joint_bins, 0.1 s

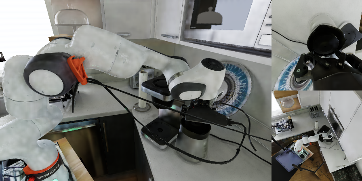R joints -65 25 31 -95 10 127 -73, 596 -389 171, 33 15 -93, -48 88 -3, 86. Camera 26 -571 601, 61 66 -44, 72 -69 -2

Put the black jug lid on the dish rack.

128 131 129 132 127 122 119 136
